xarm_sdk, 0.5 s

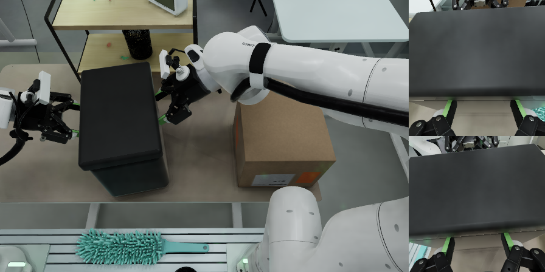R 365 -90 210, -16 80 -57, 98 19 0, 82. L 328 98 209, 16 -81 -57, -98 -19 0, 82. Camera -99 -217 839, 52 -1 -86, -1 -100 0
right.set_servo_cartesian([364.7, -89.9, 209.5, -179.8, -55.0, 100.8])
right.set_gripper_position(845)
left.set_servo_cartesian([327.7, 98.4, 209.1, -179.7, -55.1, -79.4])
left.set_gripper_position(850)

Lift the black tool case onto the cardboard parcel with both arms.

right.set_servo_cartesian([364.3, -86.5, 224.4, -179.7, -55.1, 100.8])
left.set_servo_cartesian([329.2, 95.4, 223.4, -179.8, -55.0, -79.3])
